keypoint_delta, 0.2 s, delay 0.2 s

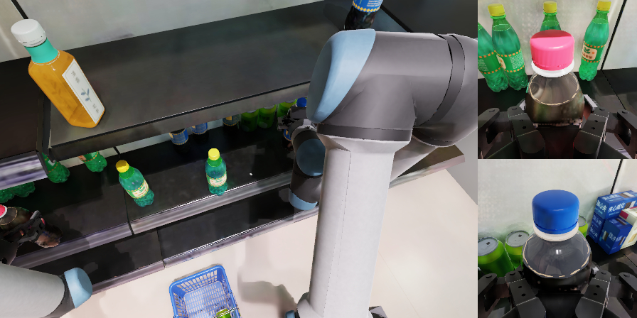R 194 672 572, 5 51 86, 100 0 -6, 59. L -551 672 232, -18 51 84, 98 0 21, 58. Camera 1279, 1 85 53, 100 -1 0

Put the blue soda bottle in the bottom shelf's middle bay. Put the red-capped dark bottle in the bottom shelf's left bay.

R467491410554500499475500498 L501496419452498493530497506
